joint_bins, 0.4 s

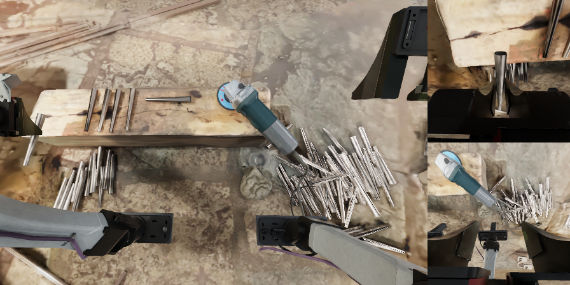R joints -12 85 110 -87 -4 -10, 273 -279 457, 47 -2 -88, -2 -100 1, 87. L joints 51 116 94 -57 16 53, 272 541 226, 34 -2 -94, -6 -100 0, 16. Camera 113 4 703, 27 1 -96, 2 -100 0

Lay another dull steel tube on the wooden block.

128 128 128 128 128 128 255 84 159 158 139 116 86 0
